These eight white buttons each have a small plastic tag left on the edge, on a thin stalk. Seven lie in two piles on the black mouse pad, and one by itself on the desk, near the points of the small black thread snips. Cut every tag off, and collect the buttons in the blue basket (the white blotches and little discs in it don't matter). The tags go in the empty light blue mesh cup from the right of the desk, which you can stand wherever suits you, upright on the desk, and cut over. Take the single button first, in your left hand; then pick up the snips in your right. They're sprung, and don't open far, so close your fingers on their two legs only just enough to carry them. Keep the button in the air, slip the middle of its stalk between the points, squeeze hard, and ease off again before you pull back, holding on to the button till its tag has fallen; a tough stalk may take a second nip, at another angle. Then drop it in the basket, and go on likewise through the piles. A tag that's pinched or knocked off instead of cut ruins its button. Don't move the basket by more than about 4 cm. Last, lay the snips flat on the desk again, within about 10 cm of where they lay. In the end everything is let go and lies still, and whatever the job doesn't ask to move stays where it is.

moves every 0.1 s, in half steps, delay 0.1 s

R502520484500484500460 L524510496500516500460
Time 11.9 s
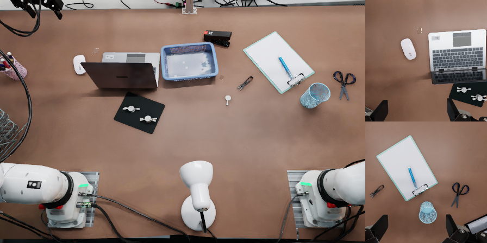C571 R636649406506600497600495503089e636594291 L381657396497600497600502494089e376591280

R507538470500468500460 L548518493500532500460
R511558452502456500460 L572528487500544500460
R513566436502452500471 L588534486502550498468
R513552434504462500488 L572528487504540498483
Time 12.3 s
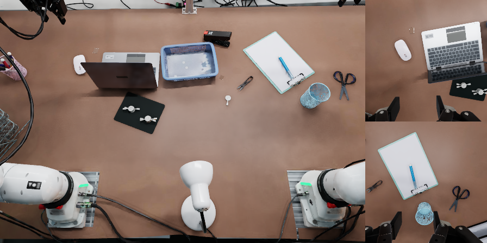C571 R637655405505600496599496517049e637594289 L387660395497600496598502480054e377591280

R515550428504460498494 L570526487504540498494
R517550426504458498500 L570526483504542498500
R515542436504462498500 L558518485504536498500
R515548434504460498500 L566520483504538498500
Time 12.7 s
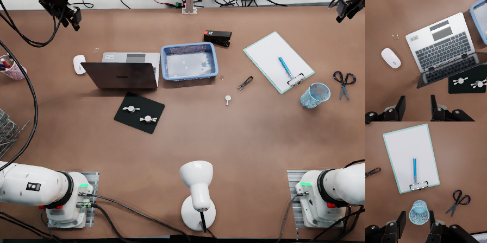C571 R638664397505600497594497535040e638591280 L398665394497600496592501461042e379591279

R517554434506458498500 L572522481504542498500
R517546442506464498500 L562518483504536498500
R519550438506462498500 L568522481506538498500
R519552434506458498500 L572524483506542498500
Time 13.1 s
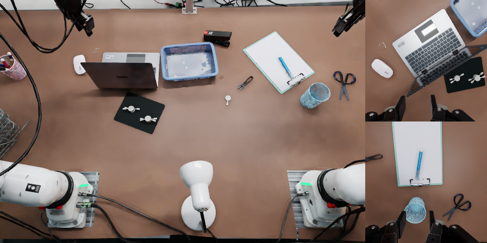C571 R639673390504600499586497551040e639590273 L409669392497600497583501444042e380591279

R517542444506462498500 L560520485504536498500
R517548440506460498500 L566522483504538500500
R517550436506458498500 L570524485504542500500
R515542444504464498500 L560520489504536498500
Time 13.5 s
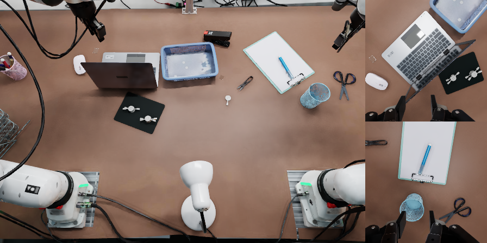C571 R641681384504600500575497566040e641589266 L419673389497600498571501430042e382591279

R513546440504462498500 L566526491504538500500
R513550438506458498500 L572530493504542500500
R511542448506462498500 L562526497504536500500
R511546442506460498500 L570532497504538500500
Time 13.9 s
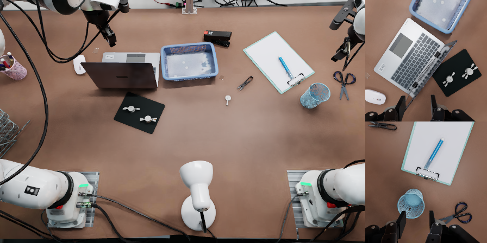C571 R643689377504600501562497578040e642589261 L429676387498600500557501418042e383591279

R511550438506456498500 L574534497504542500500
R509540448506462498500 L560528499504538500500
R509544444506460500500 L566532497504540502500
R509548440506458500500 L570534497504542502500
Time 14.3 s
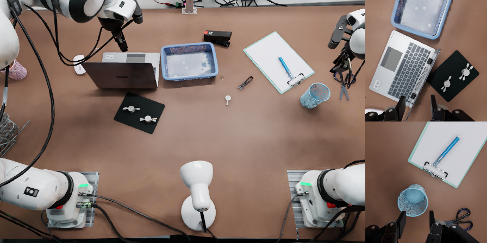C571 R644698370504600502547497588040e644589257 L440681385499600500541501409042e385592281

R509538448506462500500 L560528501506536502500
R509544444506460500500 L566532501506540502500
R509548442506456500500 L572534501506544502500
R507540450506462500500 L560528503506538502500
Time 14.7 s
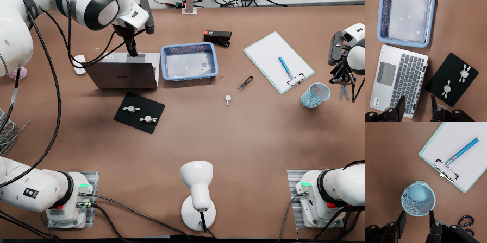C571 R646706363503600503530497595040e645589253 L450686383499600501523501403042e388593283

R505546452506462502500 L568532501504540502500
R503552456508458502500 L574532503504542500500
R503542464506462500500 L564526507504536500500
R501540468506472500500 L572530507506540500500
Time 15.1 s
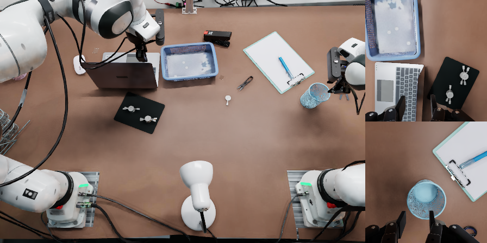C571 R647715357502600504512496599040e647590251 L459691381500600502504502400042e390594286

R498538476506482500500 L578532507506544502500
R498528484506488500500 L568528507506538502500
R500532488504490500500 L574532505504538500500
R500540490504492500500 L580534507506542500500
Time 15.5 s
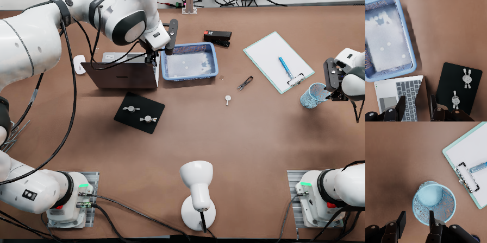C571 R647721353501600505505495600040e648590251 L469696379500600503485503401042e394596289

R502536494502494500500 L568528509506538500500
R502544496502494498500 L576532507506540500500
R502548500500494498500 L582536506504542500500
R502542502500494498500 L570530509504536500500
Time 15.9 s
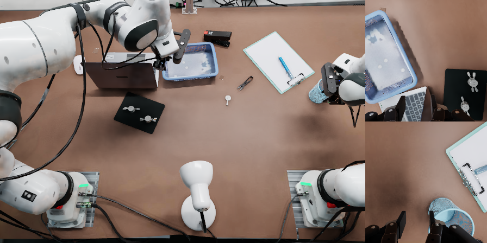C571 R647726352500600506504494600040e647589254 L479701378501600504467504406042e397599293

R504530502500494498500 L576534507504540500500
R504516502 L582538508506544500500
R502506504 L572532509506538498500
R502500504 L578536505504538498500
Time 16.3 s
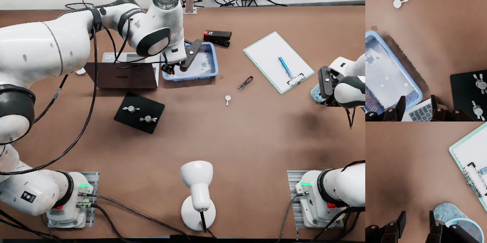C571 R647730352501600505504495600040e647589259 L488707376502600504450505414042e401602297

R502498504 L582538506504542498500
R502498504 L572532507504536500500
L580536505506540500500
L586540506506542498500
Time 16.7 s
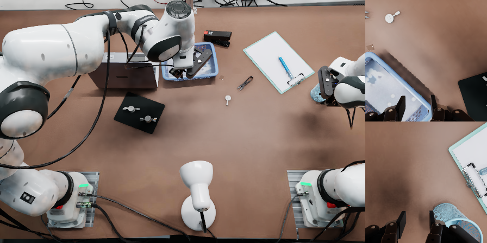C571 R647730352500600506502494600040e647589259 L498712375503600505435505424042e406607301

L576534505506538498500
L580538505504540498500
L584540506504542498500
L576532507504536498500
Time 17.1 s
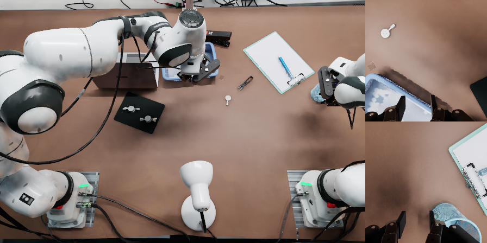C571 R648730352501600506501494600040e647589259 L507718373504600505422506438042e411612305

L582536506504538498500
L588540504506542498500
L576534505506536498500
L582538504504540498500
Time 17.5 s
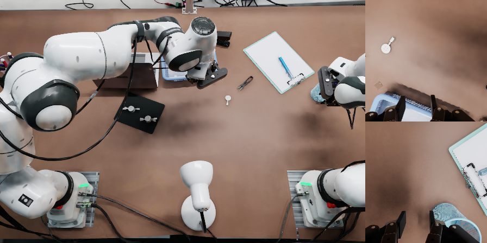C571 R648730352501600506501494600040e647589259 L517724372505600505411507454042e416619308

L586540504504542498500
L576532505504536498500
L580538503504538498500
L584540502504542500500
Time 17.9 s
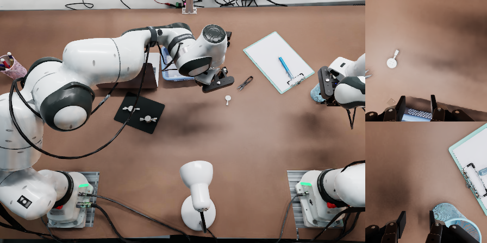C571 R648730352501600506501494600040e647589259 L527730370507600506404508472042e422627311

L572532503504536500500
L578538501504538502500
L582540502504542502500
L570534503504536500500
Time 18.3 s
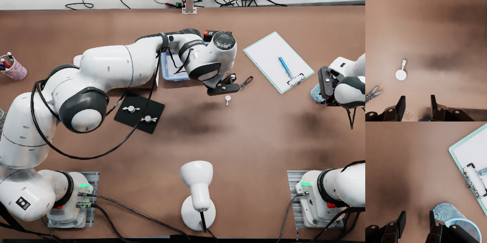C571 R648730352501600506501494600040e647589259 L537736369508600506401508491042e428636312

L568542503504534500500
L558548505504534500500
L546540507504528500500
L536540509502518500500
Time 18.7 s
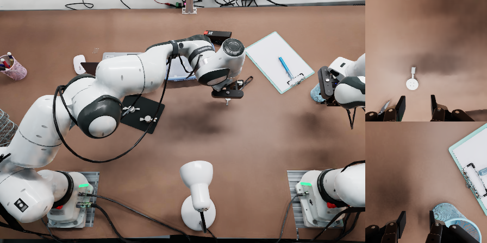C571 R648730352501600506501494600040e647589259 L545742367509599505401508508042e434647311

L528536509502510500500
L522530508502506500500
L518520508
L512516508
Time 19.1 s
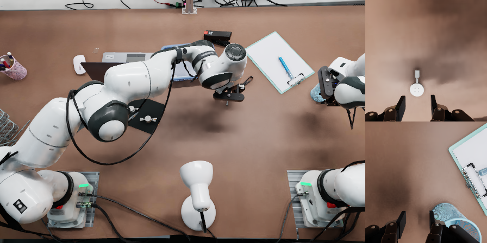C571 R648730352501600506501494600040e647589259 L549749367510599505401509513042e437655310

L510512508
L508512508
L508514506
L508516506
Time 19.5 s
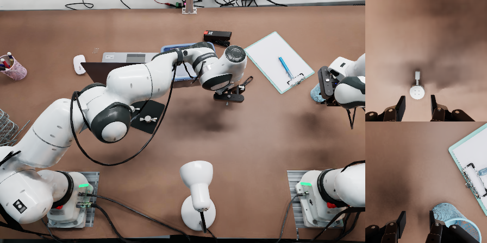C571 R648730352501600506501494600040e647589259 L549752368510599504401509513042e438658310

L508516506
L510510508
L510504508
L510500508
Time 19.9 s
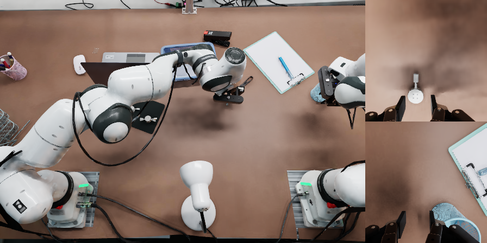C571 R648730352501600506501494600040e647589259 L549754367509600504401509513042e438659310

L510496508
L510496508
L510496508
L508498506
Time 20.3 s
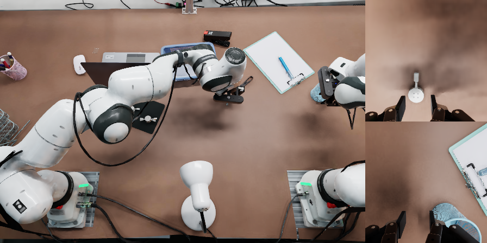C571 R648730352501600506501494600040e647589258 L549754368509599505401509513042e438660310

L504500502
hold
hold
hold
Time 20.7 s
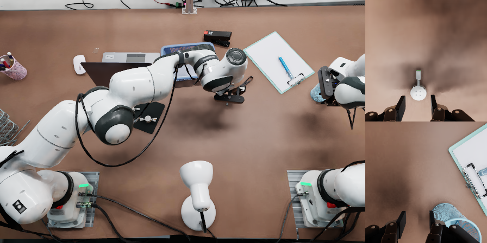C571 R648730352501600506501494600040e647589258 L550754368510599506401509515042e439661309

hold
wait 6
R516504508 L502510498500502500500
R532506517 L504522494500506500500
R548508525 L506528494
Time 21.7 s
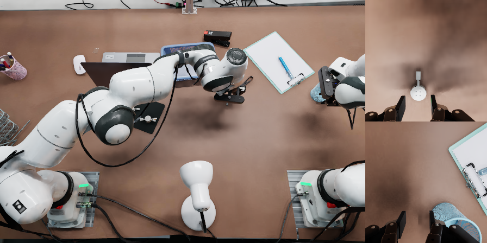C571 R648730352500600506502494600040e647589258 L550754368509599506401508515042e439662309

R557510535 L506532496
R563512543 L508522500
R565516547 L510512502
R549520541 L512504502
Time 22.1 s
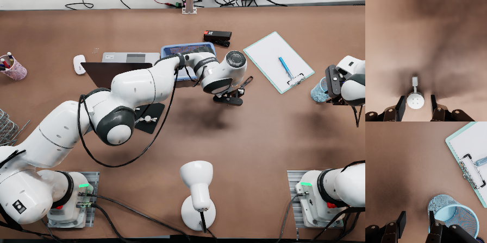C571 R655730354500600508502492600040e648589259 L550758367508600505402507517042e439663309

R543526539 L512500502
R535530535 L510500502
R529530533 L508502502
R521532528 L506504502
